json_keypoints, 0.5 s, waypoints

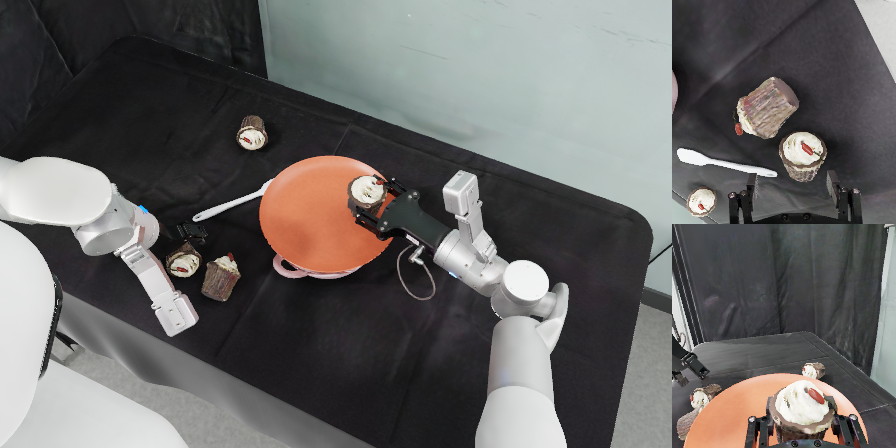R 525 -44 185, 21 98 0, 98 -21 0, 50. L 347 205 92, 34 5 -94, -80 55 -25, 71. Camera 73 -227 871, 47 25 -84, 47 -88 0
{"right": {"points": [500.3, -160.9, 185.6, 491.2, -36.2, 185.3, 559.6, -50.9, 185.1]}, "left": {"points": [306.8, 198.5, 205.0, 310.8, 229.7, 80.6, 383.3, 180.1, 103.7]}}

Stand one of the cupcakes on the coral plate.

{"right": {"points": [507.7, -160.6, 175.2, 504.8, -37.2, 175.0, 561.1, -49.3, 174.9]}, "left": {"points": [310.0, 200.9, 181.9, 312.4, 234.6, 58.1, 385.3, 184.6, 79.3]}}
